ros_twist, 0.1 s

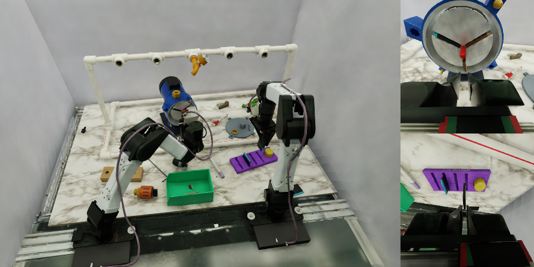R 276 -337 118, -2 3 -100, 24 -97 -3, 6. L 448 -13 101, 98 20 0, 20 -98 0, 18. Camera -425 22 886, 71 -9 -70, -12 -99 0

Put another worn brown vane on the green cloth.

right_twist: {linear: {x: 0.001, y: -0.001, z: 0.039}, angular: {x: 0.00, y: 0.00, z: 0.00}}
right_gripper: {position: 0.000}
left_twist: {linear: {x: 0.009, y: -0.001, z: 0.000}, angular: {x: -0.02, y: 0.01, z: 0.02}}
left_gripper: {position: 0.018}
